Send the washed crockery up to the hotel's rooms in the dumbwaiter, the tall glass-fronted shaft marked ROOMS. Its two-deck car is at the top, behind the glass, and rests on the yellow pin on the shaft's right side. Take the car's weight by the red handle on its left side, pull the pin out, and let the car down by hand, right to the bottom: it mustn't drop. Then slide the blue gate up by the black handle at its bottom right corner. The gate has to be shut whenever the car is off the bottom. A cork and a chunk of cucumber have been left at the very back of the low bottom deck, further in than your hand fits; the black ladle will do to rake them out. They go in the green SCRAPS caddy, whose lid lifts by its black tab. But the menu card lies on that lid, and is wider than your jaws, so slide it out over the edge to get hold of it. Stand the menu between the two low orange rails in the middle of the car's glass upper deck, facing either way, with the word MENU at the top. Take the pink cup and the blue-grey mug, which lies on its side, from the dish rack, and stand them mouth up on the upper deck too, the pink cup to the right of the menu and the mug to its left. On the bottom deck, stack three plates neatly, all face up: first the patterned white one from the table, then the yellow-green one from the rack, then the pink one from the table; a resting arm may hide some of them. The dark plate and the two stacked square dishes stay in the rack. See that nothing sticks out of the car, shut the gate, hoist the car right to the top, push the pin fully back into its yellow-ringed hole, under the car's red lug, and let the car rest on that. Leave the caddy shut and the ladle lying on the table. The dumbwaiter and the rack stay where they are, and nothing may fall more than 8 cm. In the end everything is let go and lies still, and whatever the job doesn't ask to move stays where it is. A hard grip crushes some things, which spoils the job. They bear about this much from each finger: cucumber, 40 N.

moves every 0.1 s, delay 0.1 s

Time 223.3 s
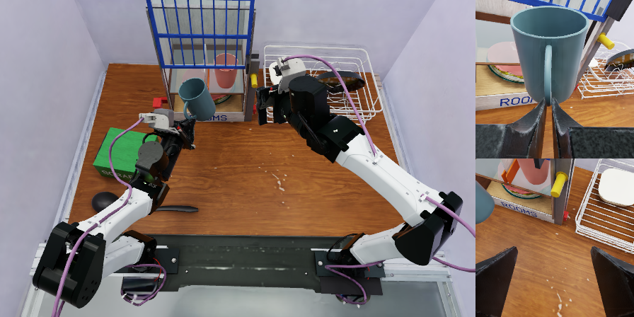C561 R531658385469534589594497534086 L476676381527488595593477471005

R494497505518519509500 L476527529496490522496
R495502504513516507500 L487521527496495515496
R501497506509513506500 L496505517499498508496
R504494508507510504500 L499497510501500505496
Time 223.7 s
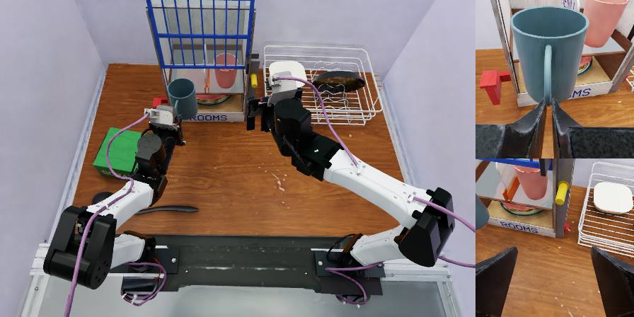C561 R527660383477519595597498524086 L467684389517496598598497483005

R505497509504509503500 L501496505501501503496
R504501508502507501500 L501499504
R503504507501506500500 L501501503
R503505506501505499500 L502501503
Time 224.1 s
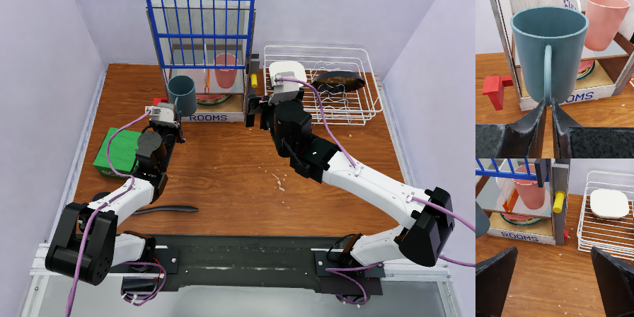C561 R527657384480514597598501520086 L466683390517495598599498483005

R502506505500504499500 L502502503
R500507504499503499500 L502503502
R499507503 L502504501
R499504501 L501502500
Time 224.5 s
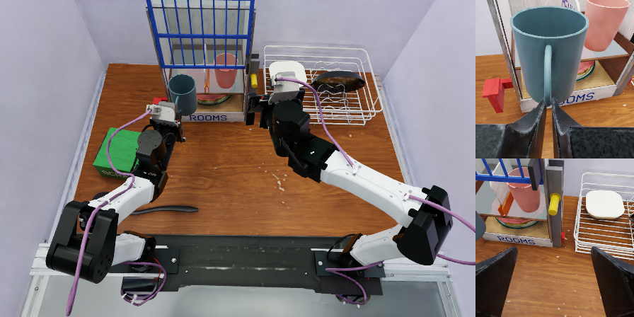C561 R528658385484513598599500516086 L467683391518495598598500482005

hold
R500498499
R500498499
R500498499
R500498499
R500498499
R500498499
R500498499
R500498499
R500498499
R499498499
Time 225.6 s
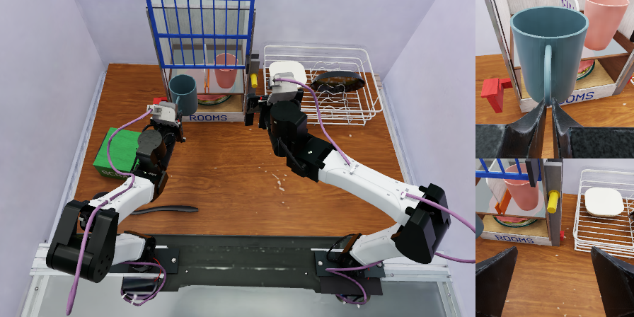C561 R528659386485514598599500515086 L467683391518496598598500482005

R500497499
R499497499
R499497499
R499496499
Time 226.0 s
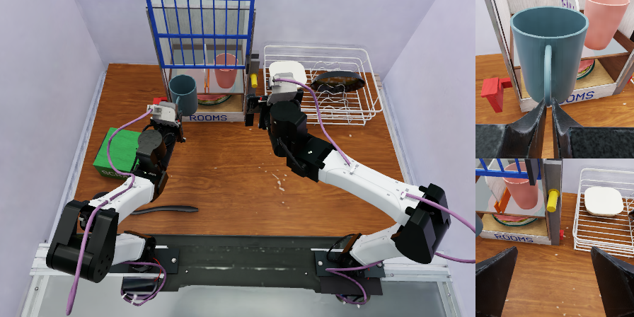C561 R528660386485515598599500515086 L467684391518496598598500482005

R499496500
R500496500
R500496500
R500496500
R500497500 L500499502501499500496
R501497500 L501498505501498500496
R500497500 L500498505
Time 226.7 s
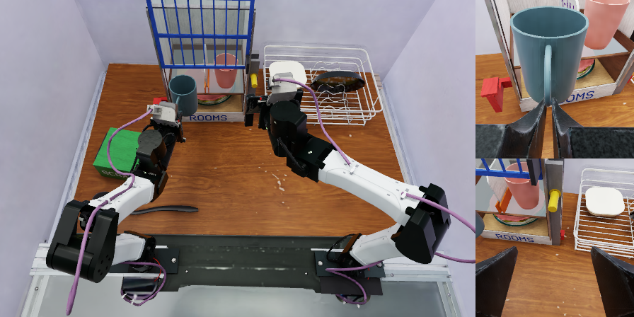C561 R528660385484514598599500516086 L467684391518496598598500482005

R500498500 L500499504
hold
hold
hold
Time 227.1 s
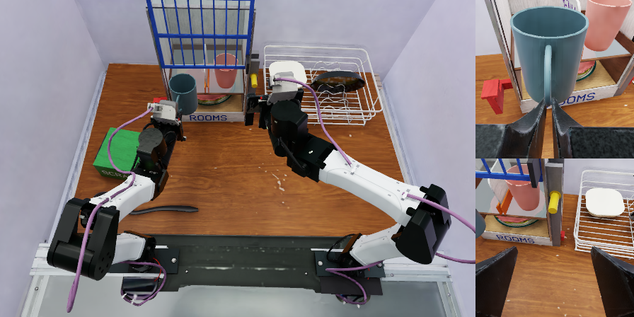C561 R528659385484514598599500516086 L467683392518496598598500482005

hold
hold
L502498500
L503498503502497500496
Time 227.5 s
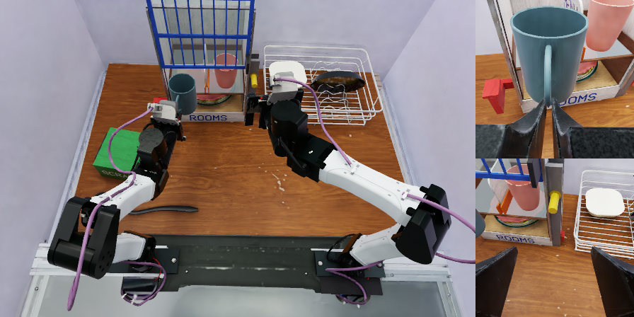C561 R528659385484514598599500516086 L466684392516496599599500484005

L503499506503494499496
L504499509502495500496
L502497511501496500496
L500487512503497500496
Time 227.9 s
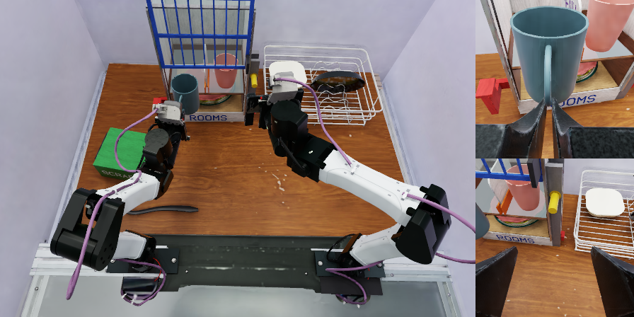C561 R528659385484514598599500516086 L468685394513496599599500487005

L500482512504498499496
L500487514
L499493517
L499499521
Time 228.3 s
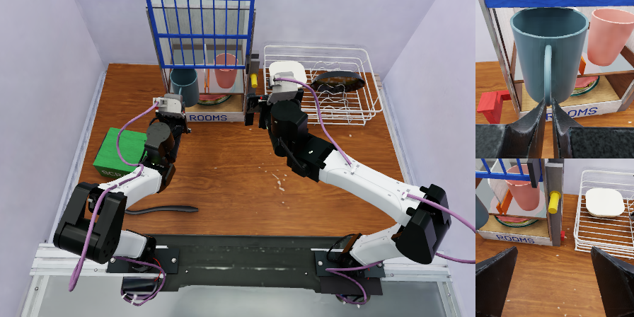C561 R528659385484514598599500516086 L469681398511492599599499488005

L497500524
L495500528
L494500531500501501496
L496500534
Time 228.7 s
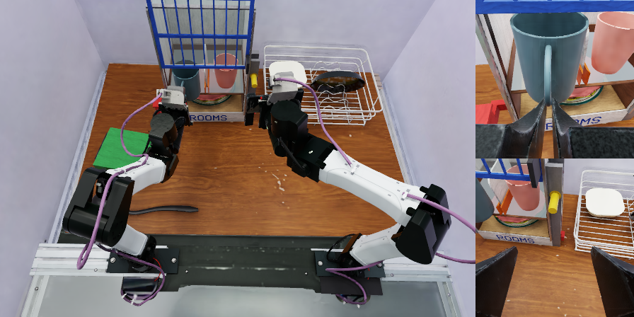C561 R528659385484514598599500516086 L469682407510493599600500490005

L497501534
L498500534
L498501534
L497499534
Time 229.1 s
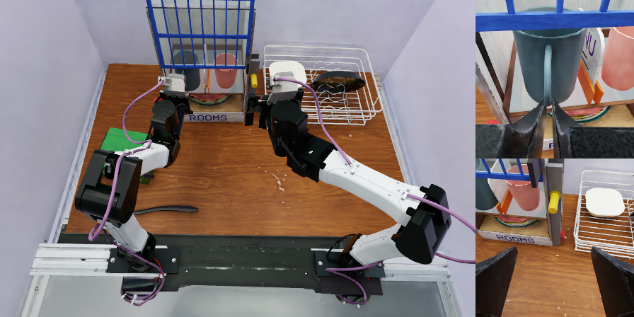C561 R528659385484514598599500516086 L469682418510493599599500490005

L496499534500501500496
L496501527
L496505520
L496509512
